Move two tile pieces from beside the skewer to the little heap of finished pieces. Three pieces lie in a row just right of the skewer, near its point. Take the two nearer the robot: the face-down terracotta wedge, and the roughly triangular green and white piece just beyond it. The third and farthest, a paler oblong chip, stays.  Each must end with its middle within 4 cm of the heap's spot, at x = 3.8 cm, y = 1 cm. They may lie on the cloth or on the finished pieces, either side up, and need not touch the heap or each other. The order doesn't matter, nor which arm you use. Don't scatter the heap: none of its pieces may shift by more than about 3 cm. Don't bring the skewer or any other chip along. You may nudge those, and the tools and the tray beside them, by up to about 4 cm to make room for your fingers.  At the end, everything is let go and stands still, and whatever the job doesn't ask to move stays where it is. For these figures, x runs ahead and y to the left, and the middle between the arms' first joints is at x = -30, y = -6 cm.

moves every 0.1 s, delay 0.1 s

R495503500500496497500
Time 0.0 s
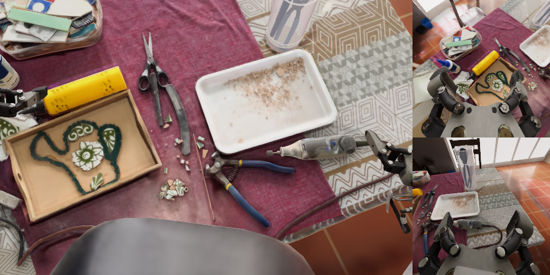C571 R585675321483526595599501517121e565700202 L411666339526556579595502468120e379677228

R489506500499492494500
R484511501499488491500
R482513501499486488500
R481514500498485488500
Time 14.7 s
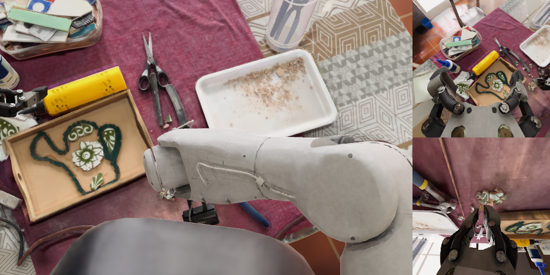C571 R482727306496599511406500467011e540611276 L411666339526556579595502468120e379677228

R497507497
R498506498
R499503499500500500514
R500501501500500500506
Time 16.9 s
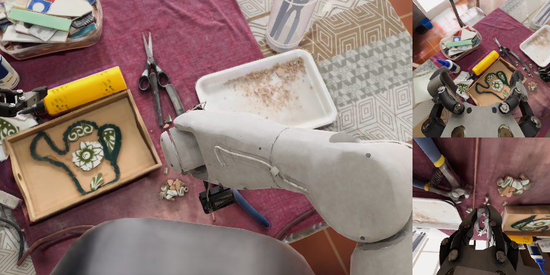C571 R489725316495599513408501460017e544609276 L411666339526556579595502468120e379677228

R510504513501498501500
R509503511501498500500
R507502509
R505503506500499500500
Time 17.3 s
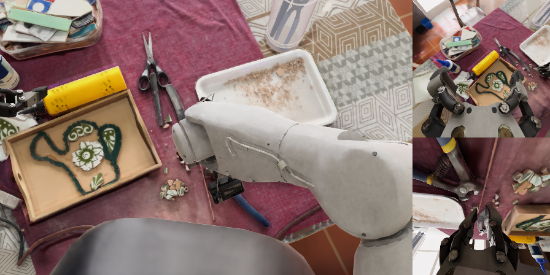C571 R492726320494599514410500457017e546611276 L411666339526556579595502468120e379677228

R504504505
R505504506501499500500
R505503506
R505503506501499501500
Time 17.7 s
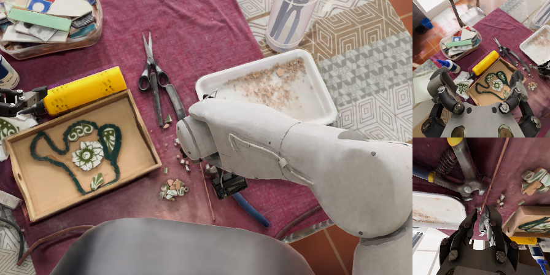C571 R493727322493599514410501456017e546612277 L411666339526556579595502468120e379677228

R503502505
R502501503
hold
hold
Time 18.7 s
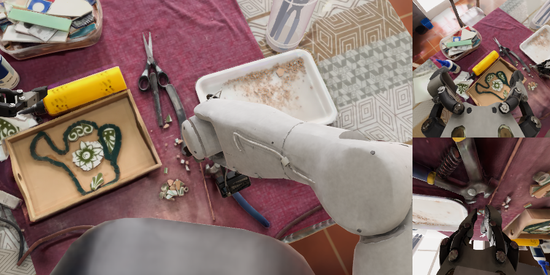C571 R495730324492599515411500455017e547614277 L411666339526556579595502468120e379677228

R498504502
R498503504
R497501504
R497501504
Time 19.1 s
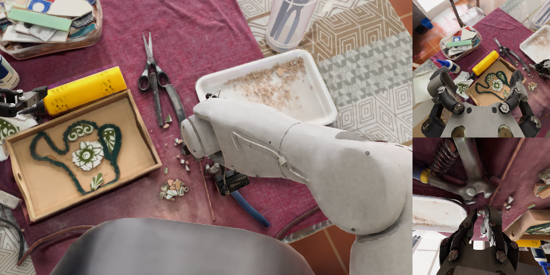C571 R494731325492599515411500455017e546615278 L411666339526556579595502468120e379677228

R497502503
R499503501
R500503499
R500503498
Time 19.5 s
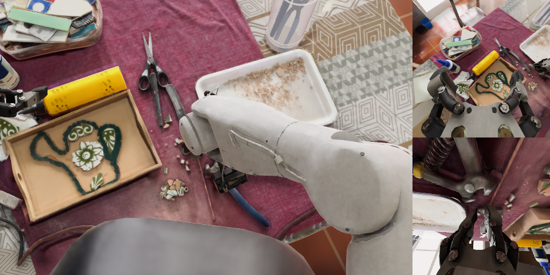C571 R493732327492598516411500455016e545616278 L411666339526556579595502468120e379677228

R500500500
hold
hold
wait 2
R500500499500500500490
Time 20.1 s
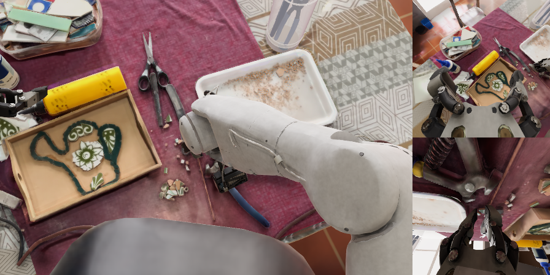C571 R493732327492599515411500455016e545617278 L411666339526556579595502468120e379677228

R500500500500500500490
R500500500500500500495
hold
R500500500500500500495
R500500500500500500495
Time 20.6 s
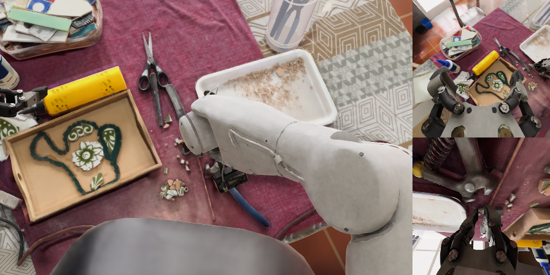C571 R493732327492599515411500455011e545616278 L411666339526556579595502468120e379677228

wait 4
R500496500
R500492500
R500485500
R499480500
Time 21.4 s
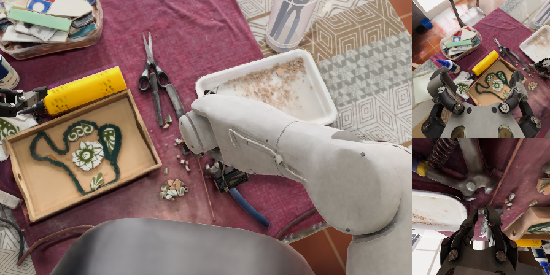C571 R494731327493599515411500455011e545616278 L411666339526556579595502468120e379677228

R499485500
R499493500
hold
hold
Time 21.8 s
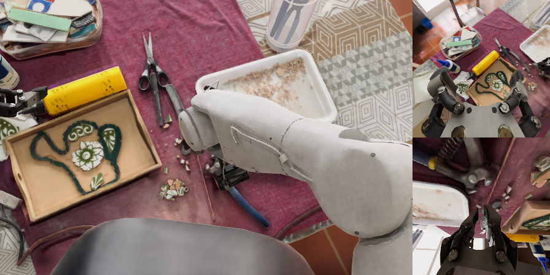C571 R494726327493599515411500455011e546612277 L411666339526556579595502468120e379677228

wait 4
R495497491
R490495483
R484495474
R482496470
R485498474
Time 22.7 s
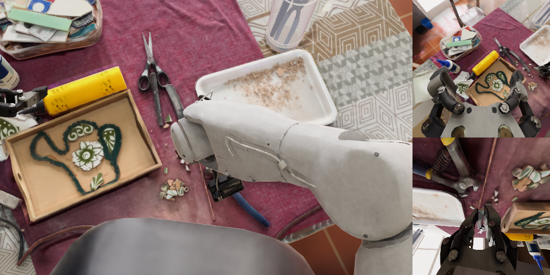C571 R490724319493599515410500456011e546610276 L411666339526556579595502468120e379677228

R485500475
R484501473
R482502471
R486504476e500508502
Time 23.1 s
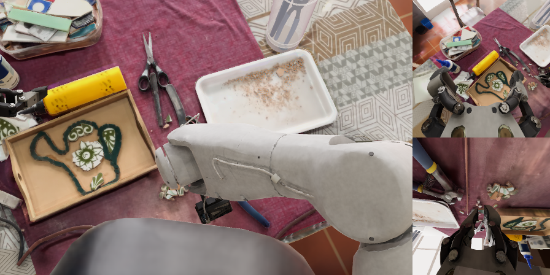C571 R485724310493599515410500456011e545608276 L411666339526556579595502468120e379677228

R489506481e500510503
R490507483
R492506486
R493505489
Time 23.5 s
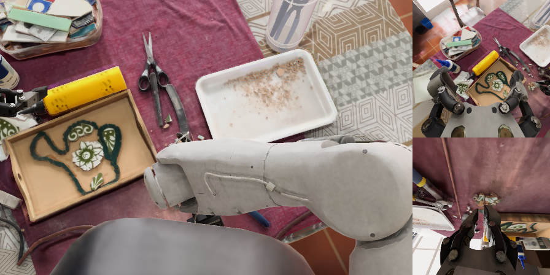C571 R480725302493599516411501455011e544611276 L411666339526556579595502468120e379677228

R495505492
R496506495
R497507495
R497507495
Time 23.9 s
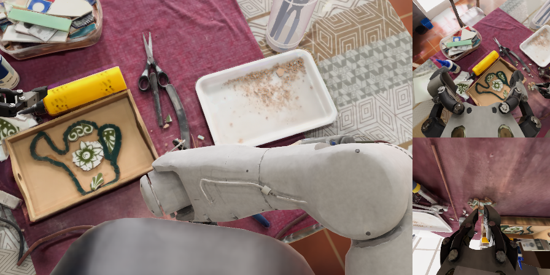C571 R479727299493599515411500455011e543612277 L411666339526556579595502468120e379677228

R497507495
R498505497
R499503498500500500514
R500501500500500500505
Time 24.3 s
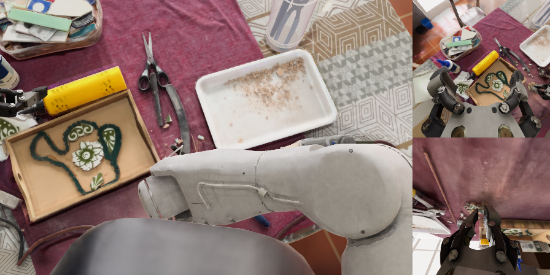C571 R478729297492599515411500455012e542614277 L411666339526556579595502468120e379677228

hold
hold
hold
hold
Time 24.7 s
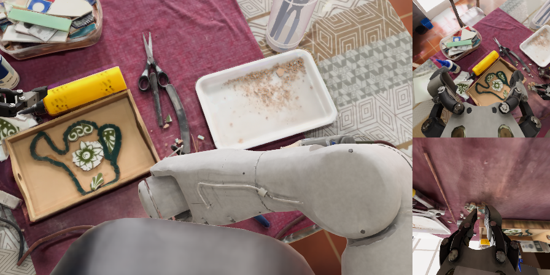C571 R478729297492599515411500455016e542614277 L411666339526556579595502468120e379677228

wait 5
R501494500
R501488500
R506477501500500500508
R511470501500500500508
R521463503500500501521
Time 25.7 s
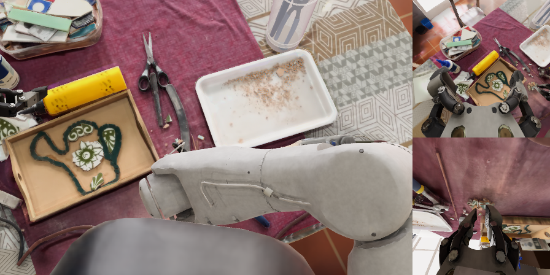C571 R480724297493599515411500455020e545610276 L411666339526556579595502468120e379677228

R528459502500500501517
R530459503501500500526e526461481
R525461502501500500517e521464479
R519469502501500500526
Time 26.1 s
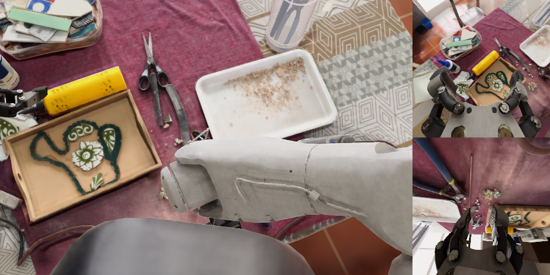C571 R489709298492599514411499455048e554597271 L411666339526556579595502468120e379677228

R513474502501501500518
R507486500500500500511
R502494500
R500499499
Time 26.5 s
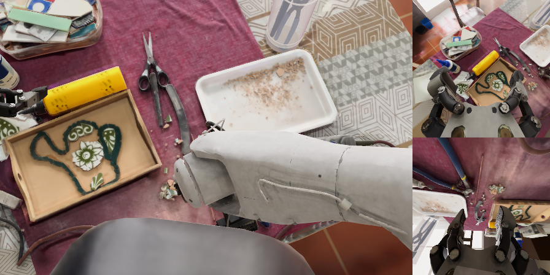C571 R494701299492599515411500455070e559590266 L411666339526556579595502468120e379677228

R500499499
hold
hold
hold
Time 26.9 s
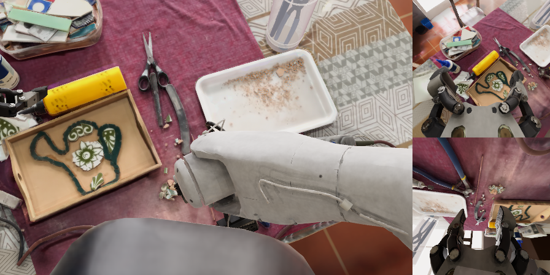C571 R494701298492599515411500455070e559590266 L411666339526556579595502468120e379677228

hold
hold
hold
hold
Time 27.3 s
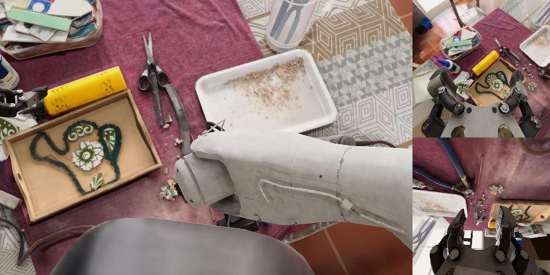C571 R494701298492599515411499455070e559590266 L411666339526556579595502468120e379677228

hold
hold
hold
hold
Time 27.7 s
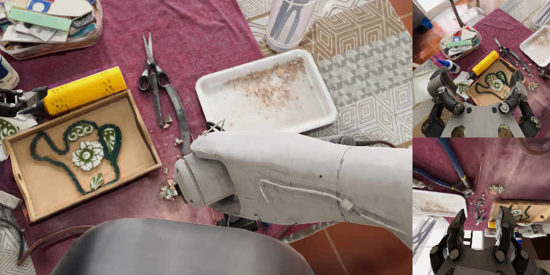C571 R494701298492599515411499455070e559590266 L411666339526556579595502468120e379677228

done
